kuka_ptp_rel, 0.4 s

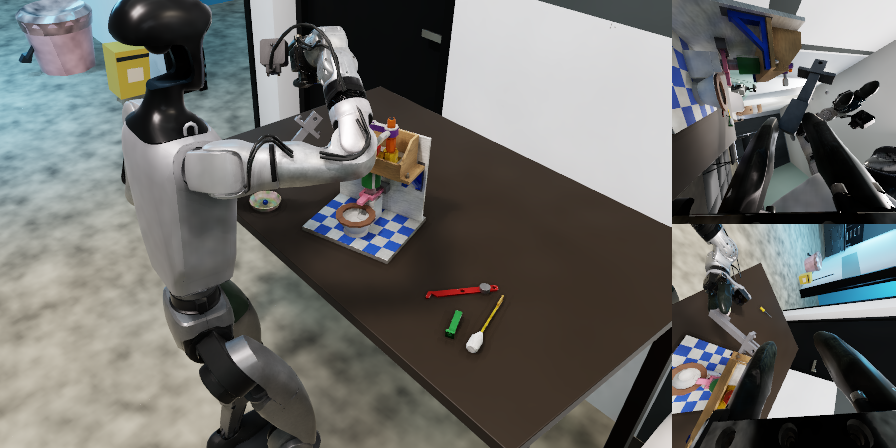R joints -85 -46 35 -8 15 -3 64, 260 65 355, 16 84 -52, 20 49 85, 42. L joints 6 19 25 6 -77 77 -55, 222 109 137, 57 -71 41, -19 37 91, 25. Camera -293 -829 783, 47 65 -60, 81 -58 0

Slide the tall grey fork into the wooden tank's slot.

R: PTP_REL {A1 -3.97, A2 2.31, A3 4.40, A4 -5.59, A5 -13.23, A6 -17.77, A7 7.22}
L: PTP_REL {A1 0.41, A2 -1.67, A3 -7.41, A4 -0.15, A5 -6.86, A6 -2.73, A7 -0.20}
L: GRIP(0.0)
